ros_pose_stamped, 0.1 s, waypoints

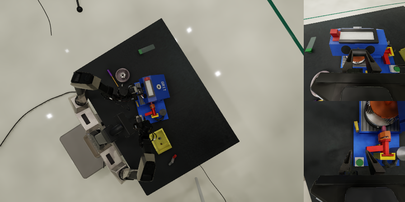R 280 -30 96, 18 61 -77, 96 -29 0, 42. L 393 132 184, 83 -26 -49, -30 -96 0, 34. Camera 382 -31 1459, 3 5 -100, 85 -52 0
right_pose: {position: {x: 0.2802, y: -0.0295, z: 0.0964}, orientation: {x: -0.755, y: -0.560, z: -0.273, w: 0.205}}
right_gripper: {position: 0.0424}
left_pose: {position: {x: 0.3925, y: 0.1316, z: 0.1845}, orientation: {x: 0.853, y: -0.128, z: 0.501, w: 0.076}}
left_gripper: {position: 0.0341}

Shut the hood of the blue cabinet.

right_pose: {position: {x: 0.2803, y: -0.0298, z: 0.0970}, orientation: {x: -0.755, y: -0.558, z: -0.276, w: 0.205}}
right_gripper: {position: 0.0425}
left_pose: {position: {x: 0.3566, y: 0.1421, z: 0.1414}, orientation: {x: 0.863, y: -0.130, z: 0.483, w: 0.073}}
left_gripper: {position: 0.0000}
